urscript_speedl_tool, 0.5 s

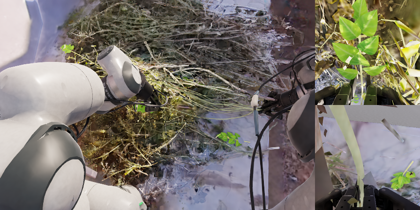R 380 824 361, -57 82 6, -10 0 -100, 10. L -75 751 370, 39 92 -11, 8 9 99, 22. Camera 915, -10 89 45, 99 11 0

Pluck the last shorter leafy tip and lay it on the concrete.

speedl(in_tool([0.000, 0.000, 0.000, 0.00, 0.00, 0.00]), a=5) # right
rq_move(255) # right
speedl(in_tool([0.004, 0.000, 0.005, 0.00, 0.00, 0.00]), a=5) # left
rq_move(197) # left
